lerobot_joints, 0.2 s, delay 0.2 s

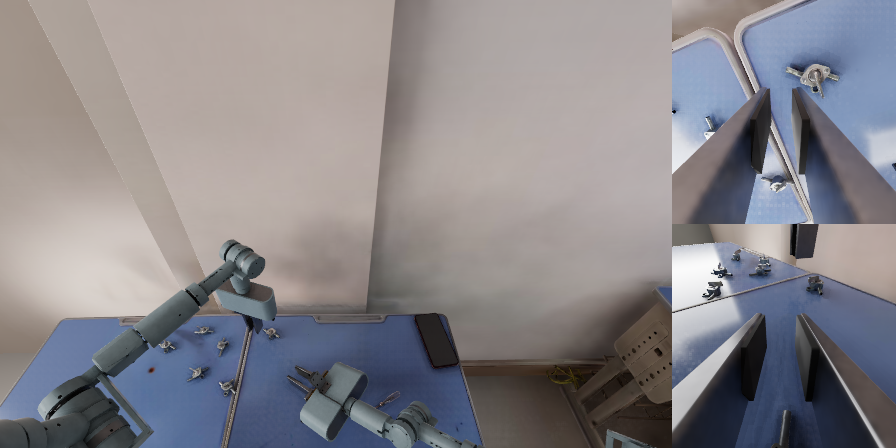R joints 128 -84 -162 -59 62 1 -27, 434 110 35, 53 76 -38, 82 -58 0, 23. L joints -125 -91 130 -68 -17 92 -19, 564 238 59, 0 0 -100, -31 -95 0, 16. Base. Camera 72 1 872, 75 1 -66, 0 -100 -1
{"right_j1.pos": 128.2, "right_j2.pos": -83.7, "right_j3.pos": -162.0, "right_j4.pos": -59.2, "right_j5.pos": 62.4, "right_j6.pos": 1.2, "right_j7.pos": -27.1, "right_grip.pos": 26, "left_j1.pos": -125.1, "left_j2.pos": -91.4, "left_j3.pos": 129.5, "left_j4.pos": -67.7, "left_j5.pos": -17.1, "left_j6.pos": 91.6, "left_j7.pos": -18.7, "left_grip.pos": 18, "forward.pos": 0.0, "left.pos": 0.0, "turn_left.pos": 0.0}

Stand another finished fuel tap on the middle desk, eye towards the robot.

{"right_j1.pos": 128.2, "right_j2.pos": -83.7, "right_j3.pos": -161.9, "right_j4.pos": -59.2, "right_j5.pos": 62.4, "right_j6.pos": 1.2, "right_j7.pos": -27.1, "right_grip.pos": 25, "left_j1.pos": -123.0, "left_j2.pos": -76.4, "left_j3.pos": 134.4, "left_j4.pos": -78.7, "left_j5.pos": -28.0, "left_j6.pos": 90.4, "left_j7.pos": 20.0, "left_grip.pos": 19, "forward.pos": 0.0, "left.pos": 0.0, "turn_left.pos": 0.0}
